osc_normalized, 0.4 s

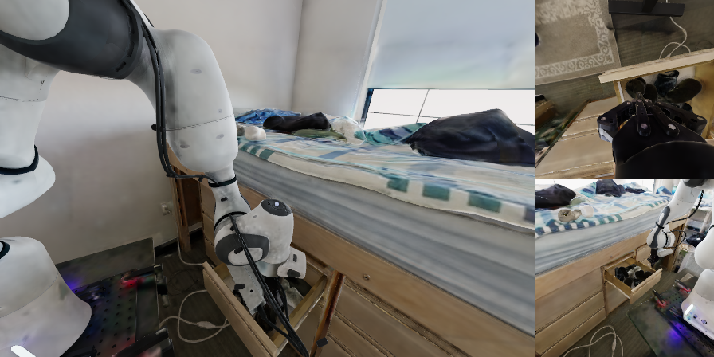R 469 -153 -434, 1 2 -100, 0 100 2, 0. Camera 253 -428 120, 52 76 -39, 84 -54 6

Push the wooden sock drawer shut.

[-0.287, 0.108, 0.005, 0.009, 0.014, -0.077, 1.00]
